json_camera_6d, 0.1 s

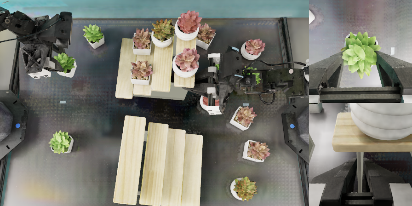R 84 -49 735, -93 3 37, 8 -95 29, 7. L -253 -115 746, 30 29 91, -1 95 -30, 42. Camera 811, 2 -29 -96
{"right": {"position": [0.084, -0.049, 0.735], "rotation": [-0.362, -0.298, -0.883, 0.080, -0.954, 0.288], "gripper": 0.007}, "left": {"position": [-0.253, -0.115, 0.746], "rotation": [0.954, -0.086, -0.288, -0.005, 0.953, -0.302], "gripper": 0.042}}

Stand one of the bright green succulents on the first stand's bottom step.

{"right": {"position": [0.084, -0.049, 0.735], "rotation": [-0.362, -0.298, -0.883, 0.080, -0.954, 0.289], "gripper": 0.000}, "left": {"position": [-0.223, -0.112, 0.741], "rotation": [0.954, -0.102, -0.283, 0.016, 0.957, -0.289], "gripper": 0.000}}
